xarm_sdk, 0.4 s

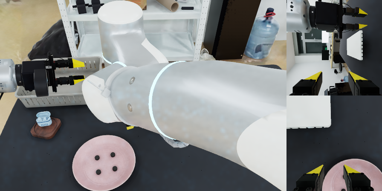R 572 94 109, 1 1 -100, -95 -32 -1, 34. L 685 242 231, 31 -94 -17, -5 16 -99, 46. Camera 81 34 704, 72 1 -70, 0 -100 -1
right.set_servo_cartesian([572.4, 94.3, 108.6, -179.5, 0.1, -71.2])
right.set_gripper_position(341)
left.set_servo_cartesian([684.7, 242.0, 231.5, -99.8, 0.0, -161.7])
left.set_gripper_position(455)

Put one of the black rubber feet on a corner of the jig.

right.set_servo_cartesian([541.5, 121.9, 80.4, -179.8, 0.2, -70.9])
right.set_gripper_position(338)
left.set_servo_cartesian([695.4, 298.1, 243.8, -100.0, 0.1, -160.6])
left.set_gripper_position(458)
